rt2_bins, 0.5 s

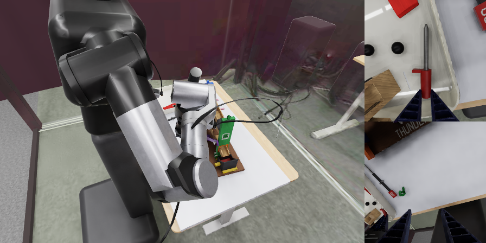R 190 -78 175, 6 33 -94, -51 -80 -31, 43. L 112 246 33, 21 9 -97, -31 -94 -15, 14. Camera -19 -605 821, 26 64 -72, 92 -38 0

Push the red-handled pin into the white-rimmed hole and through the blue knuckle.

0 164 137 146 123 107 187 150 144 106 167 118 126 132 255
